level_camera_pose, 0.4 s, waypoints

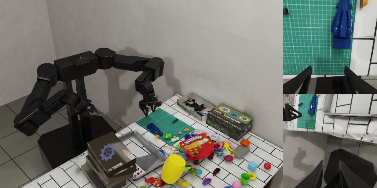R -263 1069 1353, 65 74 17, -48 58 -66, 29. L 52 1148 1471, 13 98 -17, -72 -2 -70, 59. Base. Camera 1225, 0 56 83, 100 0 0
R434767588565574517452558434029 L513787618513598483428498430059 B500500500

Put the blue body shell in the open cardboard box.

R434767588565574517452558434030 L508787612514598483425499434060
